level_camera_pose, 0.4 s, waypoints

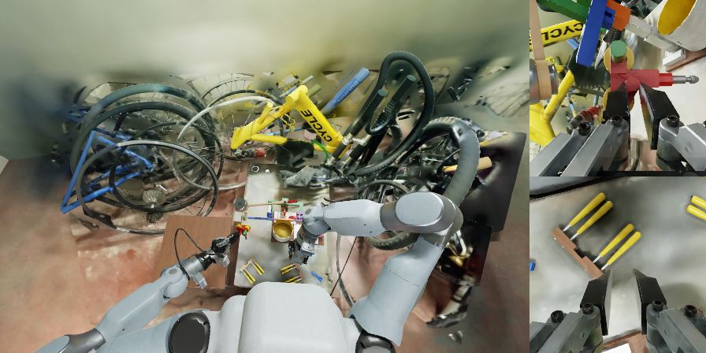R 106 1100 162, -22 93 -30, -94 -12 32, 19. L -120 1008 250, 73 22 65, 15 87 -47, 11. Camera 1187, -1 89 46, 100 1 0
R527775291478593470406488532019 L470752313573522565515587453011

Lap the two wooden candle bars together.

R530778290500597474401497490024 L466746317560504580510599487000
